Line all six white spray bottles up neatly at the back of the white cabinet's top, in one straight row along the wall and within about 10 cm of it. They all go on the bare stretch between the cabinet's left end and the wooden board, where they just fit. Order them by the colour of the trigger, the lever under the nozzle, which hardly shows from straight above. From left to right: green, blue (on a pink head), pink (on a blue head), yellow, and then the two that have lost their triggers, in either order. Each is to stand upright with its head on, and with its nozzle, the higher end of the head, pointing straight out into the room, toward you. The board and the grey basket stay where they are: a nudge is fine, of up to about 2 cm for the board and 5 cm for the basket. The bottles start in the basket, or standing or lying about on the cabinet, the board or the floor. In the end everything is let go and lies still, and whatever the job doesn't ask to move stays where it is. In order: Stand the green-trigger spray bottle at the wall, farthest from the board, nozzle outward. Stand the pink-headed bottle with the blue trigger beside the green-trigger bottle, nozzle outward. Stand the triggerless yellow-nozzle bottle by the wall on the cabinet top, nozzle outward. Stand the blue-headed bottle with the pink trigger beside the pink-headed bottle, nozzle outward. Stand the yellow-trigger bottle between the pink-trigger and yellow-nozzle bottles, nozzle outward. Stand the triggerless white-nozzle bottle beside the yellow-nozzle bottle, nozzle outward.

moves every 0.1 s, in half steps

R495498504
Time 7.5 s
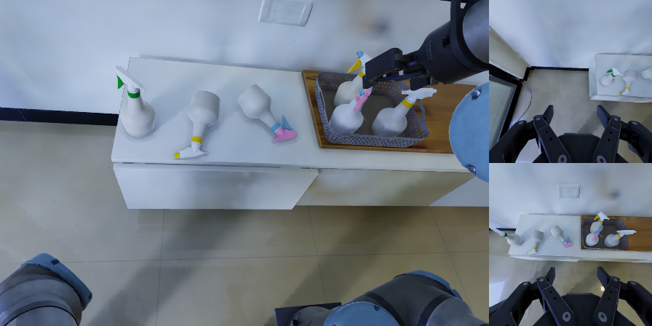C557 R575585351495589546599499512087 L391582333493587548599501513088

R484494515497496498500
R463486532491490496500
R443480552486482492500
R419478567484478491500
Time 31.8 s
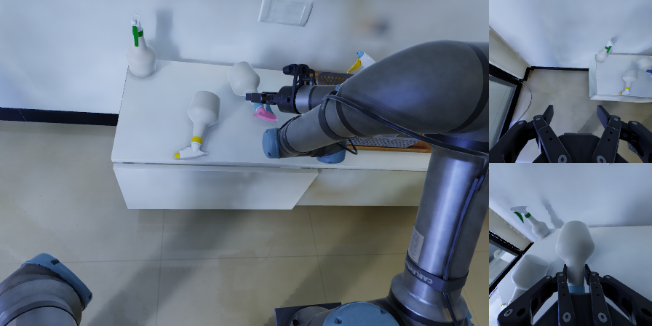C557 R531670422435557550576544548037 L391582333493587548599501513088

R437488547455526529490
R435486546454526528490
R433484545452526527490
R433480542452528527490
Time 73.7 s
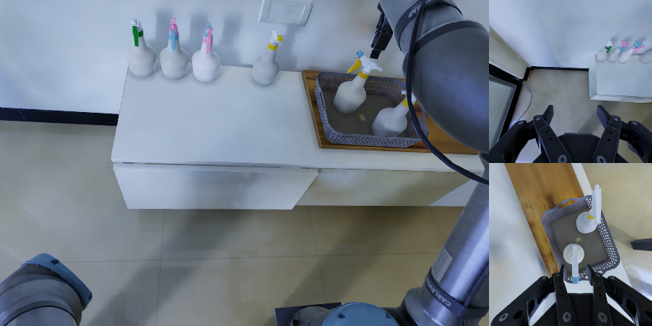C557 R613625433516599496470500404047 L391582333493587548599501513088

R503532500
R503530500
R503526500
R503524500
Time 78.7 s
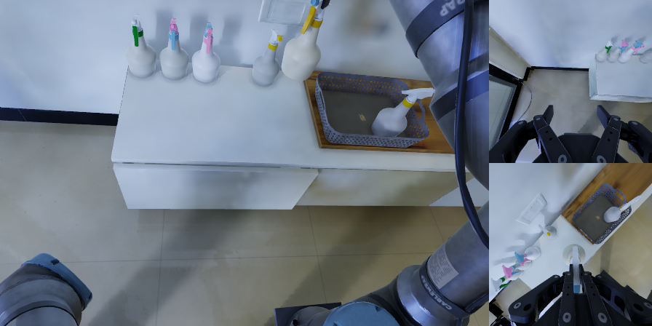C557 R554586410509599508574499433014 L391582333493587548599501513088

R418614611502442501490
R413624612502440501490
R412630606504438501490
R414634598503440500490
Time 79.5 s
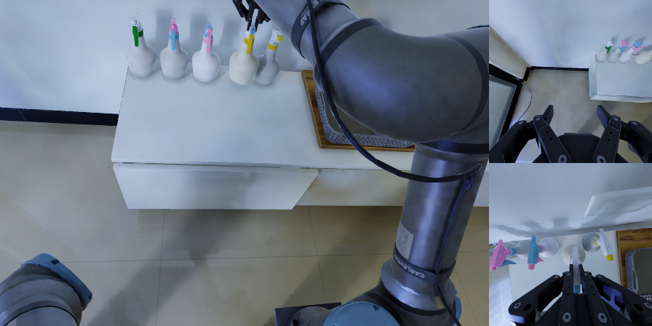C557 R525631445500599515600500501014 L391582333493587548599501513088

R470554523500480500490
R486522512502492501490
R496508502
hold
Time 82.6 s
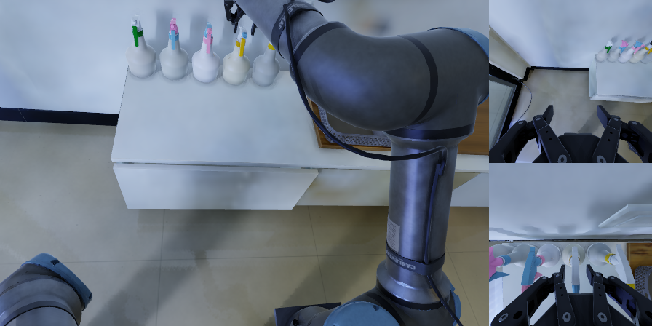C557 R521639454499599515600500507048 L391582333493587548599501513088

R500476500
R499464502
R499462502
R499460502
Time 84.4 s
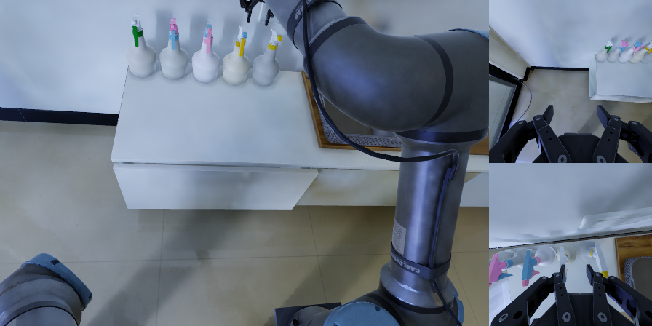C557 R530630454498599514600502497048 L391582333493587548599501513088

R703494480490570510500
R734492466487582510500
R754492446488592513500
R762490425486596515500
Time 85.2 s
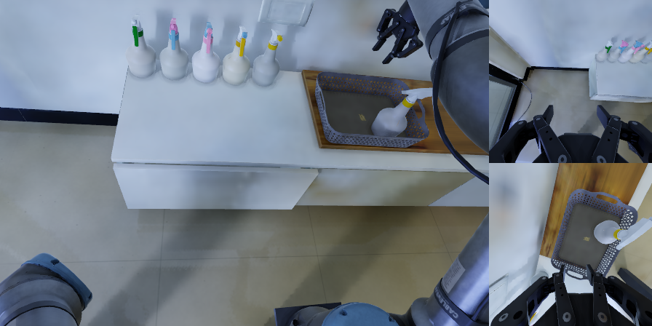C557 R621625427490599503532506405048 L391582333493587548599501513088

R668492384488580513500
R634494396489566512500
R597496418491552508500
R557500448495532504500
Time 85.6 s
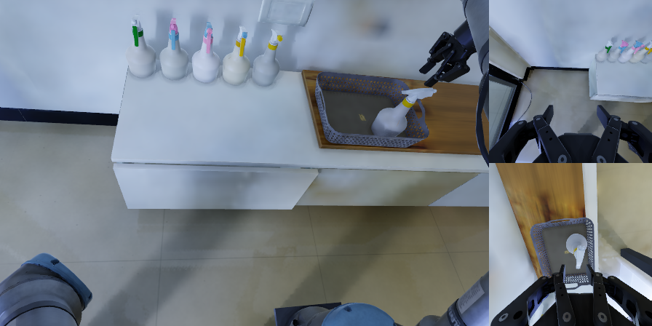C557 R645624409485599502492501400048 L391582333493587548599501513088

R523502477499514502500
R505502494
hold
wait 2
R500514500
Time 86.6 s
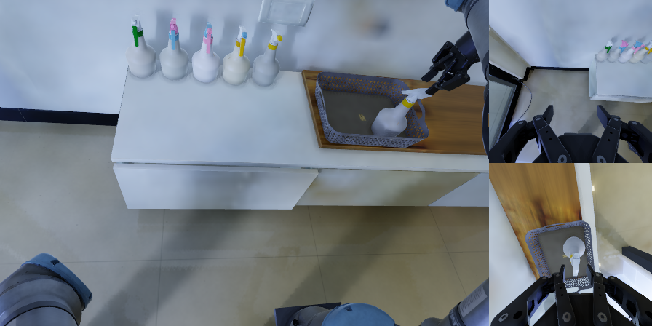C557 R647628407484599503488501401048 L391582333493587548599501513088

R500526500
R500524500
R500518500
R500516500
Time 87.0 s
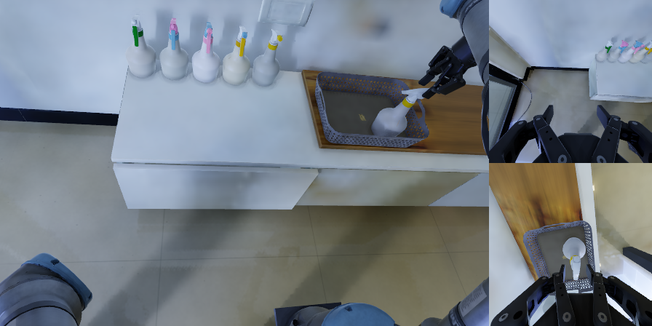C557 R647631407484599503488501401048 L391582333493587548599501513088

R500514500
R500512500499502502460
R500508500499502502460
R500506500499502502460
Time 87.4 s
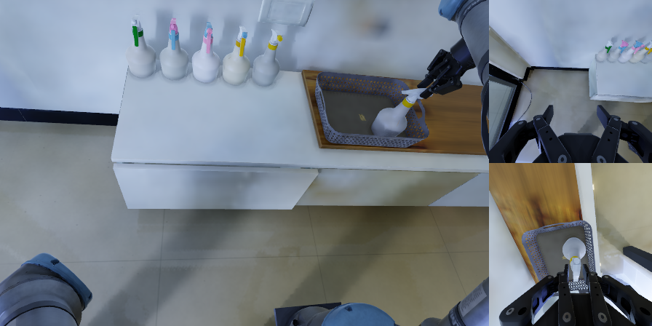C557 R647633407484599503488501401025 L391582333493587548599501513088

R500504500498500499467
R500502500498500499482
R500502500498500499486
R500502500500500500486
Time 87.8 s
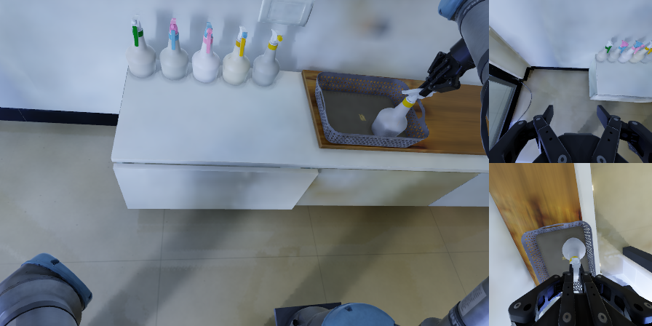C557 R647633407484599502487500401014 L391582333493587548599501513088

R500502500500500500486
hold
hold
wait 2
R499490502
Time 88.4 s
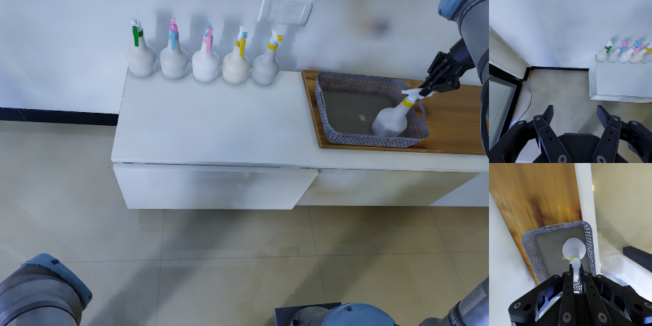C557 R647633407484599502487500401014 L391582333493587548599501513088

R499478504
R498468509
R498466509
R498478506
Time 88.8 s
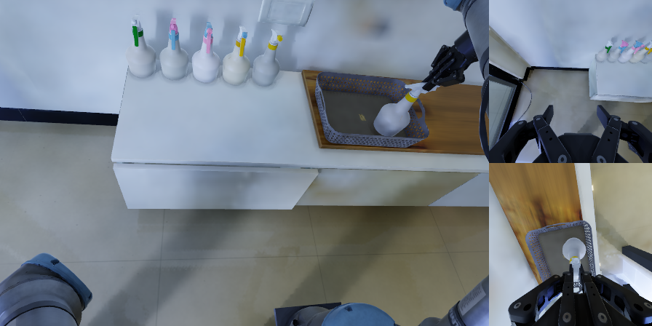C557 R647628408484599502487500401014 L391582333493587548599501513088

R499488502
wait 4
R496496505
R485492514500506500490
R471486525498512499490
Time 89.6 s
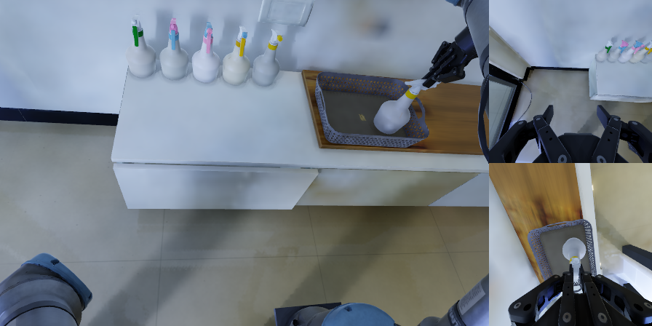C557 R645626410484599502485500401014 L391582333493587548599501513088

R454482538498518496490
R440474550498522496490
R424470558499528494490
R412462564500532497490
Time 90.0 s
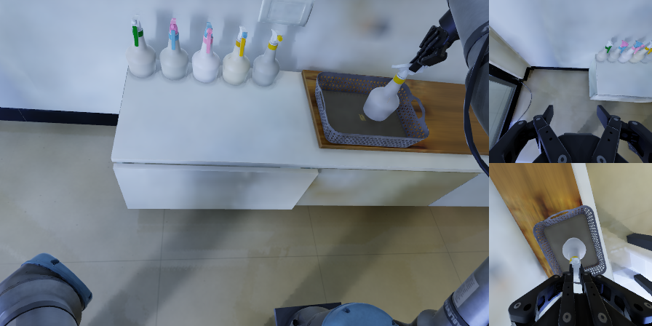C557 R633621419487599503470500404014 L391582333493587548599501513088

R401462565501534496490
R395456566502536497490
R387458563501538496490
R383454562501538498490
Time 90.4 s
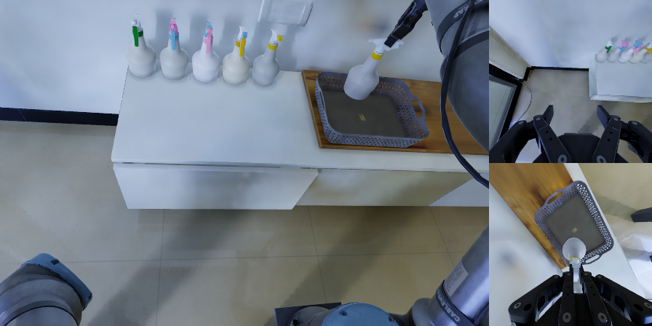C557 R614613431491599507449501414014 L391582333493587548599501513088

R379456554503538500490
R381458548504536501490
R389458541504534501490
R398458536504530501490
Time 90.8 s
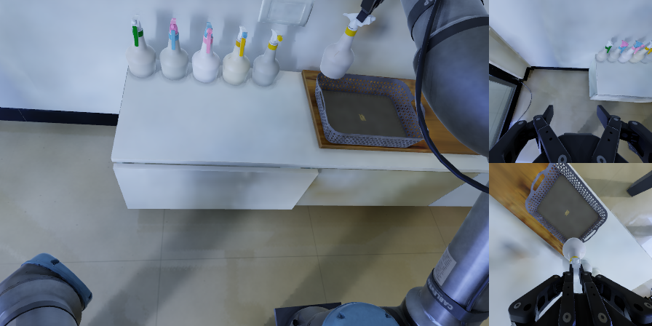C557 R592605440493599511431503428014 L391582333493587548599501513088

R408468528503528502490
R422474521503522502490
R442480514502518501490
R466490509502510501490
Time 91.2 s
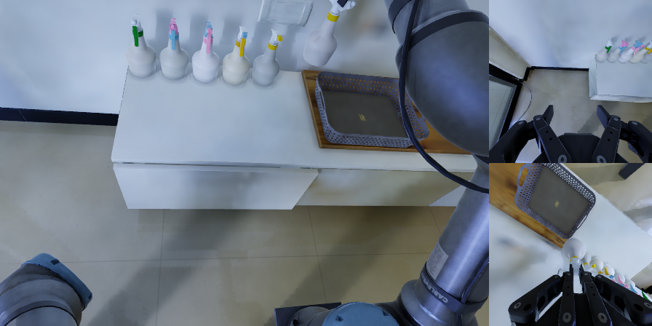C557 R579600443493599514422503438014 L391582333493587548599501513088

R486498505
R498500503
hold
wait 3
R499508504498504499490
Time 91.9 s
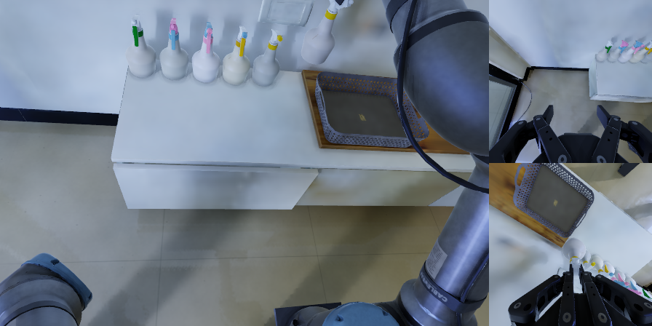C557 R578600444493599514421503439014 L391582333493587548599501513088

R498526513498514499490
R494552528499528502490
R491576538499540502490
R489592544498548503490
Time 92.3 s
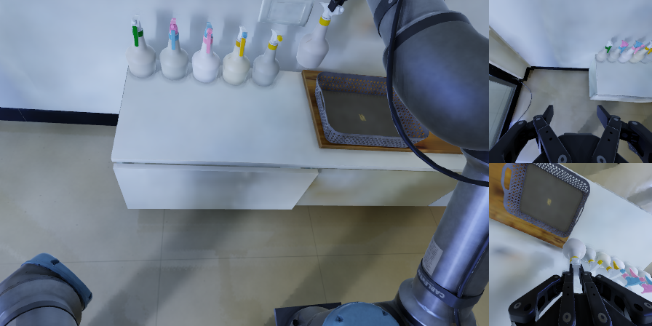C557 R577610449495599515411502455014 L391582333493587548599501513088

R489598544499552502490
R490598543500552503490
R491590536500548503490
R492574527500538503490
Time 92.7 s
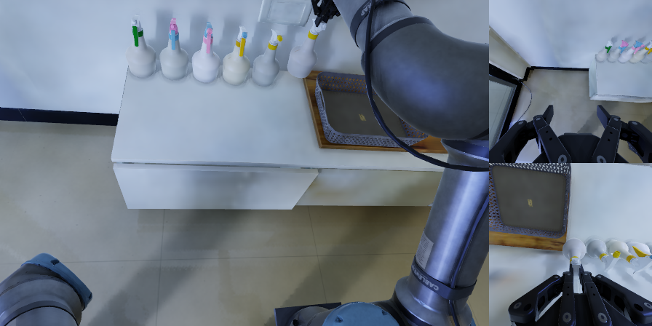C557 R575625456498599516402501482014 L391582333493587548599501513088

R495548516500526500490
R498524506500512500490
R499508502
hold
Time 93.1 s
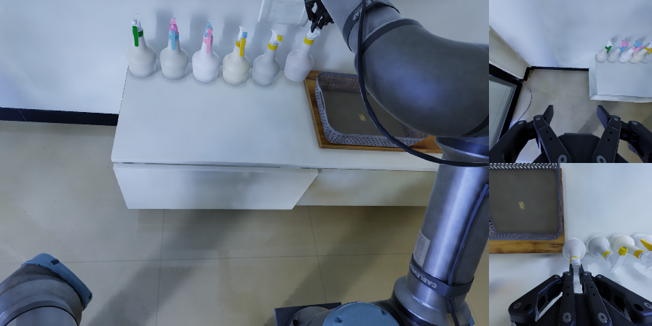C557 R574631458499599516400500493014 L391582333493587548599501513088

hold
hold
R497510500
R493520500
R488530499
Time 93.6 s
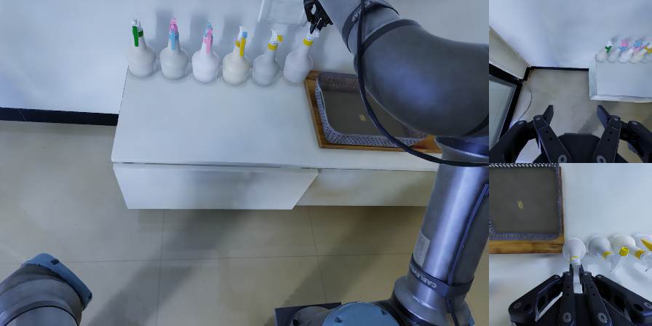C557 R574633458499599516400500493014 L391582333493587548599501513088

R486532499
R487530498
R490524497
R494518498
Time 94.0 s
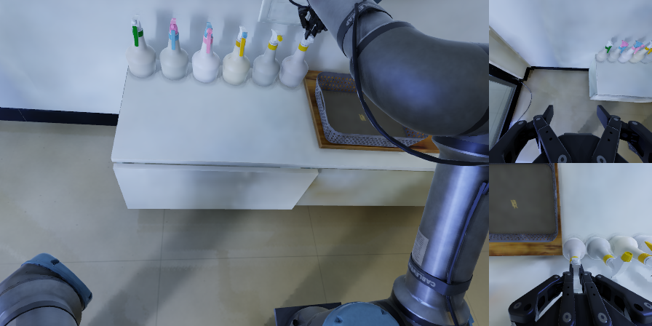C557 R572638457499599516400500493014 L391582333493587548599501513088

R497512500
R500510500
R500508500
R500504500500500500534
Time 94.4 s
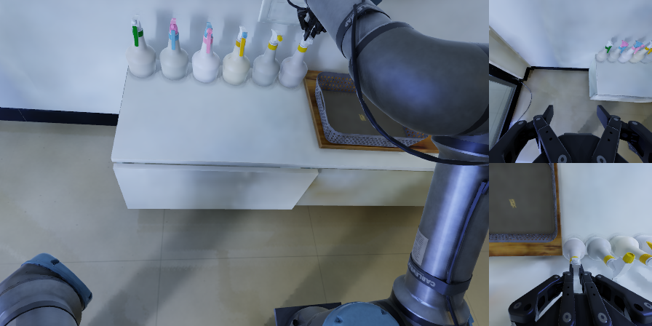C557 R571639458499599516400500493014 L391582333493587548599501513088

R498504499500500500534
R498504499500500500534
R498502499500500500525
R500500500500500500513
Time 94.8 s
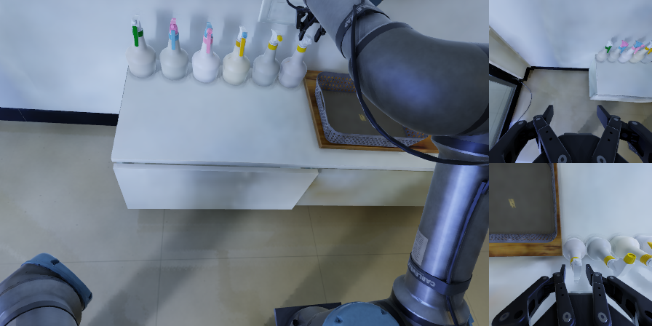C557 R571639457499599516400500493047 L391582333493587548599501513088

hold
hold
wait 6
R500486500
R500474500
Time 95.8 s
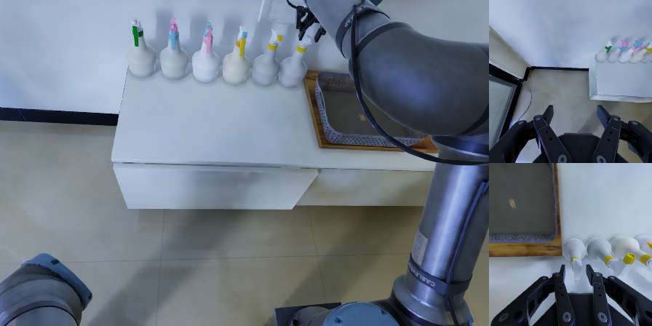C557 R571639457499599516400500493047 L391582333493587548599501513088

R499464502
R499464502
R499464502
R500464500
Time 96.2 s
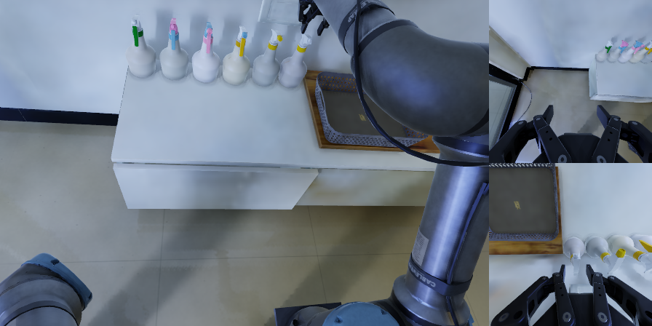C557 R571633457499599515400500493047 L391582333493587548599501513088

R500476500
R500488500
R499496502
R499496502
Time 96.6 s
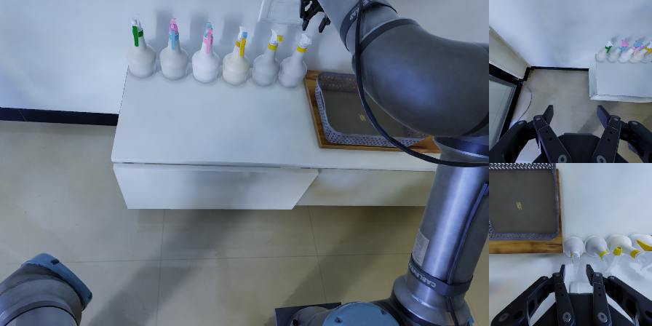C557 R571631457499599516400500493047 L391582333493587548599501513088

R500496500
hold
hold
hold
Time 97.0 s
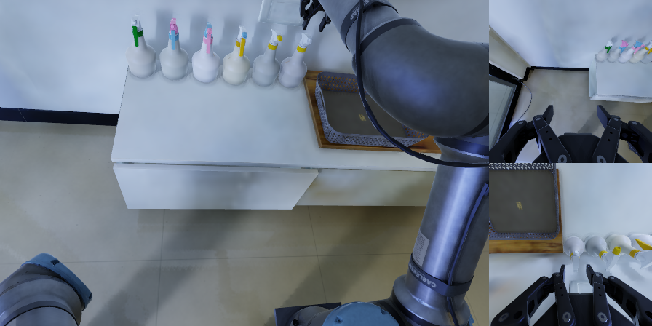C557 R571630457499599516400500493047 L391582333493587548599501513088

hold
R510494493
R541476469501504498500
R586452432502510497500
R629432392505516496500
R654422356506522495500
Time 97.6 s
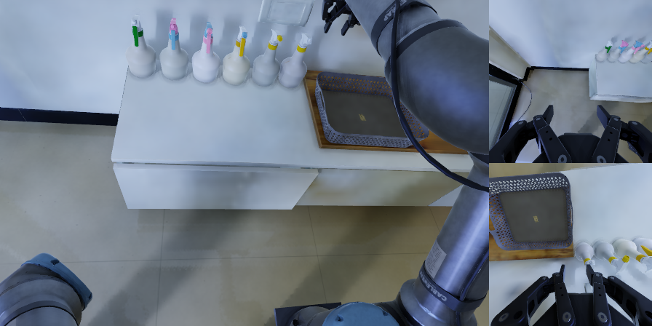C557 R584623447501599517400501498047 L391582333493587548599501513088

R664424323506524495500
R662432296506526495500
R650448282506526495500
R632466279508524493500
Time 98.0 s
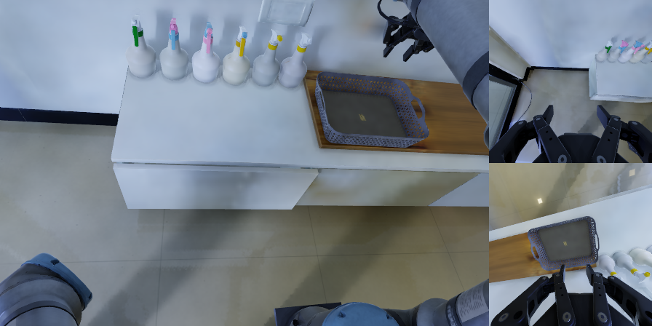C557 R613611411507598520401504514047 L391582333493587548599501513088

R607484292506522492500
R583496317505520494500
R557504358502516497500
R535506411501510498500
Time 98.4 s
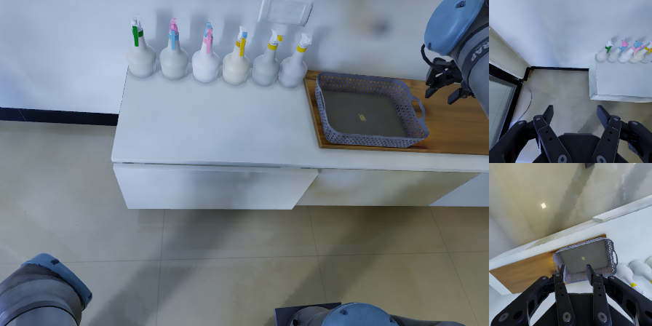C557 R630609377514597522404508527047 L391582333493587548599501513088

R515504461
R504500491
hold
hold
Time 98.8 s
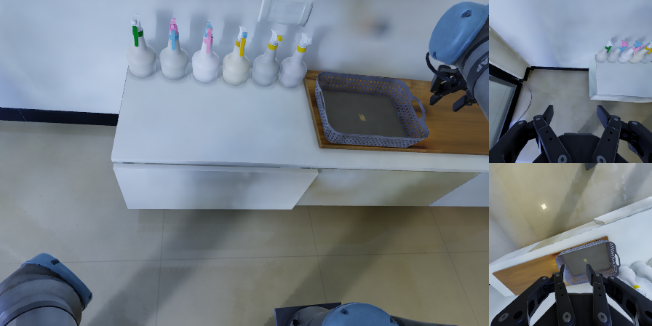C557 R631610372515596522405508529047 L391582333493587548599501513088

hold
hold
hold
hold
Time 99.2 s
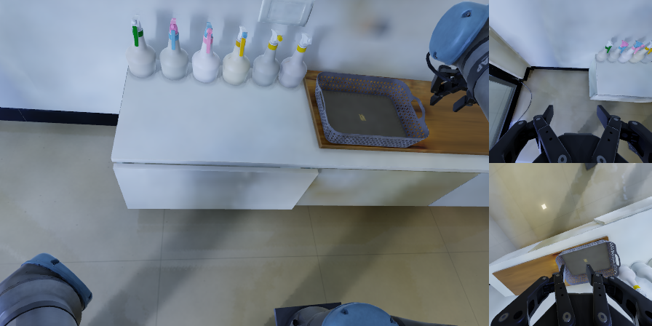C557 R632610372515596522405508529047 L391582333493587548599501513088

hold
hold
hold
hold
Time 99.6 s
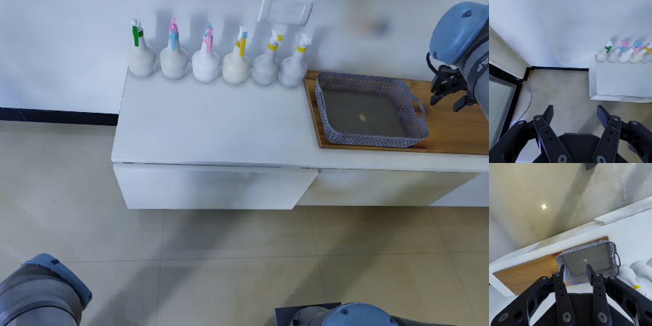C557 R632610372515596522405508529047 L391582333493587548599501513088

hold
hold
hold
hold
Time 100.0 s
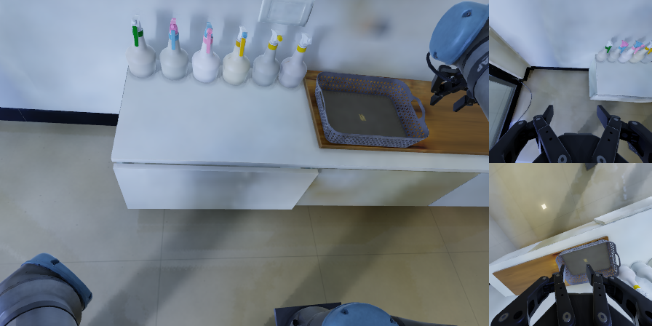C557 R632610372515596522405508529047 L391582333493587548599501513088

done
